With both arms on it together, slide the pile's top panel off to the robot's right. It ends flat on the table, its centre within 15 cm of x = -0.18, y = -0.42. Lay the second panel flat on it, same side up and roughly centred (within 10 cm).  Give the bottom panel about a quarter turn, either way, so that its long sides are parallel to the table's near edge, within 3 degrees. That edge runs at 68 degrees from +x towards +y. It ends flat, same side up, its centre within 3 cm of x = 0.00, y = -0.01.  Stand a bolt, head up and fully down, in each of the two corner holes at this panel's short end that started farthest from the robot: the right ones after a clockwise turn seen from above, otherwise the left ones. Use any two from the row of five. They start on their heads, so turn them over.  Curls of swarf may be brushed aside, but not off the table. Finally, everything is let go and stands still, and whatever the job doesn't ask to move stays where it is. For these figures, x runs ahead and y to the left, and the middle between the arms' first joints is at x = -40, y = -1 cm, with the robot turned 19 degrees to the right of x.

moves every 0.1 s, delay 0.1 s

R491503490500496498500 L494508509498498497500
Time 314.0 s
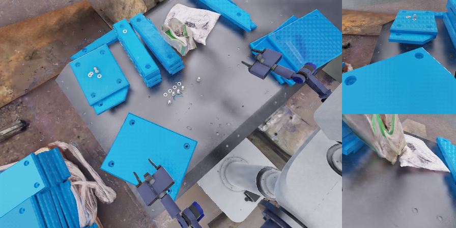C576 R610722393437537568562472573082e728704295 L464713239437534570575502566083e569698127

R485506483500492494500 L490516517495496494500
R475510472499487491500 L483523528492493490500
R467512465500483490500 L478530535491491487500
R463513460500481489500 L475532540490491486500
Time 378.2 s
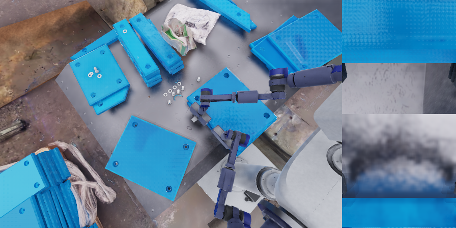C576 R546797316501600496436504577075e627695327 L579787279510599503563497422074e558710191

R505499505 L507500505501499497500
R504499503 L508499506502499497500
R505500503 L508498506502499498500
R506500505 L508497506502499497500
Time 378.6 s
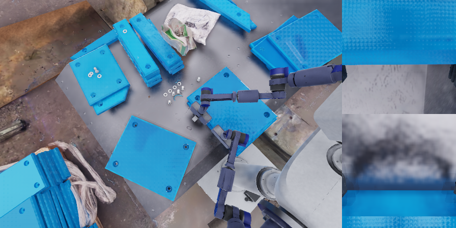C576 R546796317500600496436503577075e629695328 L580788281512599505563496423074e557710191

R507500505 L508497507503500497500e494501501
R510500507 L511498508503500497500e494501501
R512500510 L513498509503500496500
R515500512 L515497513505501494500
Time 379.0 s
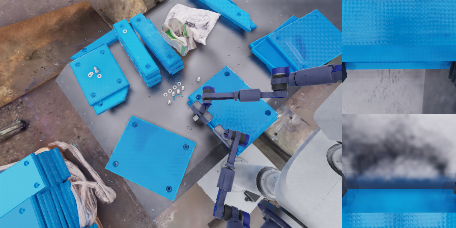C576 R548795318499600495436503577075e632697330 L583787283515599508564496424074e557710191

R518499514 L517497514506501493500
R520500516 L519497514506501493500
R500500500500500500500 L500500500500500500500
R500500500500500500500 L500500500500500500500
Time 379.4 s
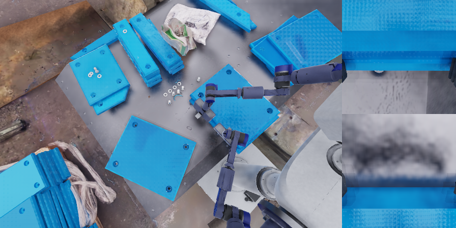C576 R551795320498600494437504577075e636698333 L585787285519598511565496424074e557710191

R490491494499499503500 L506499504
R496497498 L502500501
hold
hold
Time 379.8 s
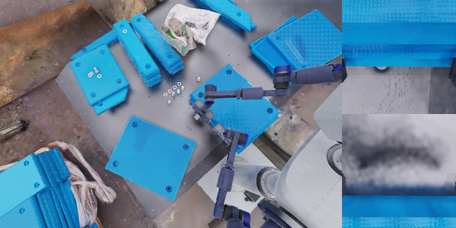C576 R549793319497600494436503577075e635698332 L585787286519597512565497424074e557710191

hold
hold
hold
hold
R501502500 L499500499
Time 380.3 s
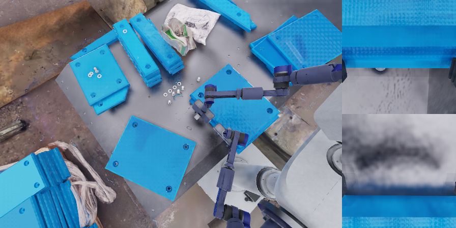C576 R549793319497600494436503577075e635698332 L585787286519597512564496424074e557710191

R502503500501500499500 L498499497499501501500
R502503500 L497499496498501502500
R501503500501500498500 L497499497
R501503500 L497499498499500502500
R501503500 L497500497
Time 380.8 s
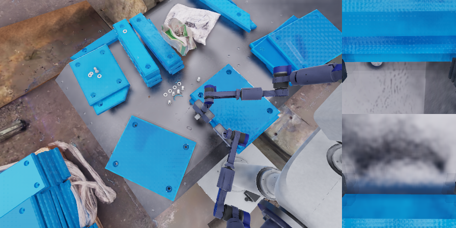C576 R550795319499600495436503577075e634697332 L585787284518598509564496423074e557710191

R501504501501500498500 L499500498
R501504501
R501503500 Le494501502
Le494501502
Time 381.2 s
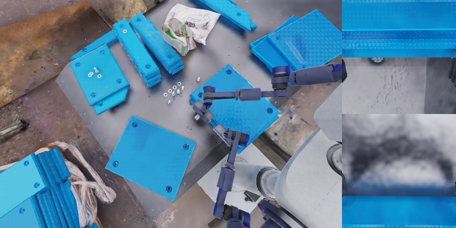C576 R551797319501600496436504577075e632697331 L584787284517598509564496423074e557710191

hold
hold
hold
R502499502 L502499502
R503499503 L504499503501501499500
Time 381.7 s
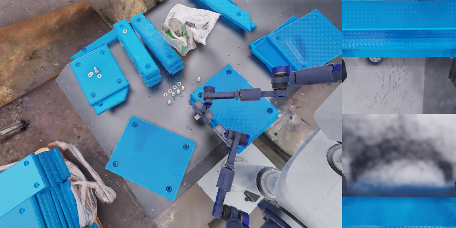C576 R550797319501600496436504577075e632697331 L584787284516598509564496423074e556710191

R504499503 L503500503
R504499503 L504499503501500498500
R504499504 L504498504
R505498504 L504498504502500498500
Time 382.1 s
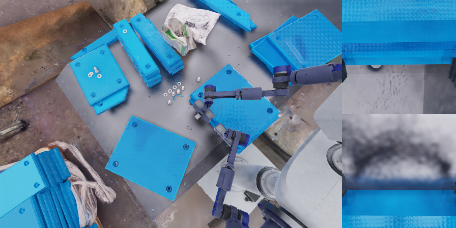C576 R551796321501600496437504577075e634697332 L586786285518598510563496423074e556710192

R505499504 L505498504502500498500
R505499504 L505499503501500498500
R506499505 L504498504
R507500505 L504498504502500498500
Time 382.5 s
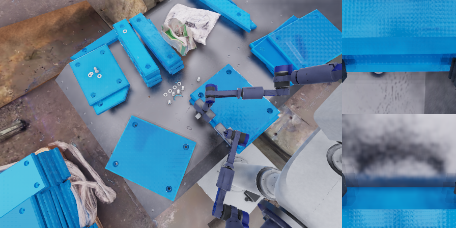C576 R551795320499600495437503577075e636698333 L587786286520597512564496423074e556710192

R508500506 L506499505503501498500
R509500507 L507499505502501498500e494501502
R511501508501500498500 L508498507502501497500e494501503
R511501509 L509499507503501496500
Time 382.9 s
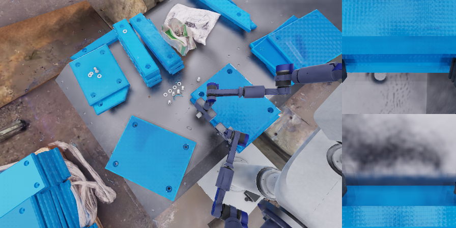C576 R553794322498600495437503578075e638699335 L588786288522596514564496423074e555710192

R512501509 L511499508504501496500
R513501510 L511499509504501496500
R514501511 L512499509504501495500
R515501511 L514499510504501495500
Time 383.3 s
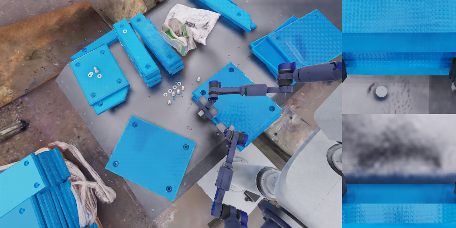C576 R556793325499600495438503578075e642700337 L591786291527594518564496423074e555710192

R515502512 L514499511504501495500
R515502512 L514498511504501494500
R500500500500500500500 L500500500500500500500
R500500500 L500500500500500500500
